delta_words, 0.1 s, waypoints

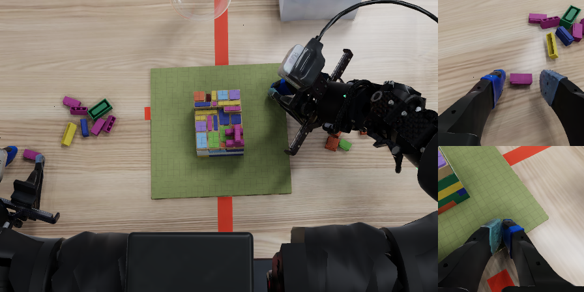R 66 836 335, -68 62 40, 51 1 86, 0. L -275 827 238, 26 49 83, 95 0 -30, 35. Camera 849, -1 96 29, 100 1 0

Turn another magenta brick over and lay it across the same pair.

R left 1 near 1 tipaway 0 L left 1 down 9 cw 1 close 1
